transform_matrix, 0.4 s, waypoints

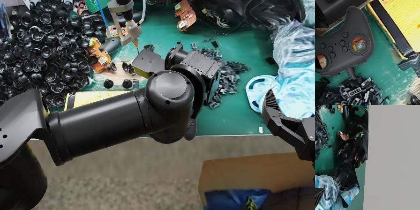R 474 -216 205, 95 17 -25, 17 -98 -1, 94. L 493 -34 -4, 0 0 -100, 85 -52 0, 90. Camera 180 1 710, 44 5 -90, 2 -100 -4
right matrix: 0.248 0.174 0.953 0.474 0.037 -0.985 0.170 -0.216 0.968 -0.007 -0.251 0.205; gripper: 0.094
left matrix: 0.523 0.852 0.002 0.493 0.852 -0.523 -0.005 -0.034 -0.003 0.004 -1.000 -0.004; gripper: 0.090

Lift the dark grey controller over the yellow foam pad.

left matrix: 0.523 0.852 0.000 0.493 0.852 -0.523 -0.002 -0.035 -0.002 0.001 -1.000 -0.009; gripper: 0.057
